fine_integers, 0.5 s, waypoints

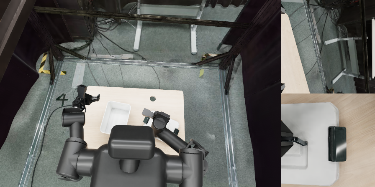R 297 -146 79, -1 1 -100, 92 -38 -1, 9. L 466 327 212, 79 -21 -58, -27 -96 -1, 107. Camera -14 -37 1379, 39 3 -92, 7 -100 0
29710,-14593,7884,-26027,-17402,74,906,46573,32748,21223,26651,-3695,13794,10660

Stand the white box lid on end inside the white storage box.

29895,-12856,14838,-24887,-17178,-1935,0,46413,32765,21150,26688,-3757,13735,10660
